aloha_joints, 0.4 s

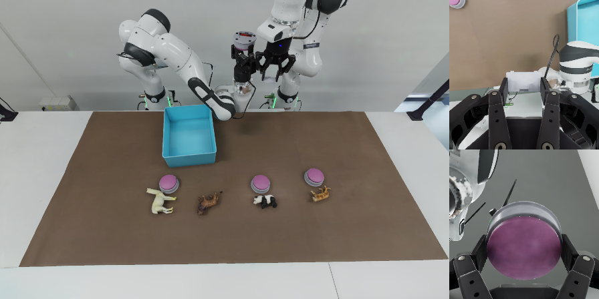R joints 12 37 49 -123 137 38 30, 261 75 483, 2 -4 100, -86 -52 0, 79. L joints -46 -20 7 -107 1 88 -29, 369 170 400, -1 -3 -100, -11 -99 3, 49. Camera 1052 -27 891, -58 3 -81, 2 100 2
[-0.799, -0.357, 0.126, -1.867, 0.024, 1.533, -0.505, 0.56, 0.202, 0.647, 0.861, -2.141, 2.391, 0.655, 0.529, 0.90]

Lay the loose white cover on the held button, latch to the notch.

[-0.853, -0.172, 0.069, -1.300, 0.035, 1.127, -0.470, 0.34, 0.202, 0.647, 0.861, -2.141, 2.391, 0.655, 0.529, 0.45]
